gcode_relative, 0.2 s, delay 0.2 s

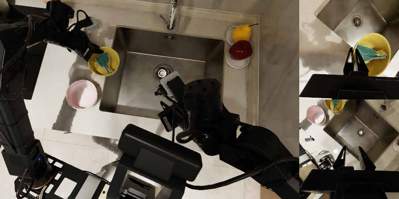R 334 6 227, 36 49 -79, 81 -59 0, 33. L 455 324 65, 34 -51 -79, -61 -76 22, 5. Camera 231 21 677, 19 8 -98, 39 -92 0

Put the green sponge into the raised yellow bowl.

T1 G91 G1 X0.0 Y0.0 Z0.0 A0.0 B0.0 C0.0 S34.0
T2 G91 G1 X-4.2 Y19.7 Z0.3 A-0.2 B-1.0 C0.8 S0.0
